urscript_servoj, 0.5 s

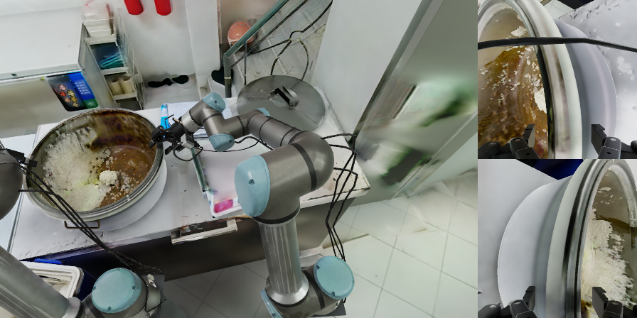R joints 111 -62 95 -137 -42 19, 503 246 189, -12 76 -64, -9 64 77, 69. L joints 134 -56 72 -73 -126 47, 433 697 189, 10 -72 -69, -10 68 -72, 69. Camera -171 -18 1081, 56 -4 -82, -6 -100 1
servoj([1.9416, -1.0876, 1.6561, -2.3894, -0.7294, 0.3382]) # right
rq_move(55) # right
servoj([2.3465, -0.9849, 1.2481, -1.2800, -2.1961, 0.8153]) # left
rq_move(55) # left

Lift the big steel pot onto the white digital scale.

servoj([1.9477, -1.0798, 1.6547, -2.4025, -0.7324, 0.3470]) # right
rq_move(59) # right
servoj([2.3407, -0.9890, 1.2676, -1.3009, -2.1978, 0.8076]) # left
rq_move(60) # left
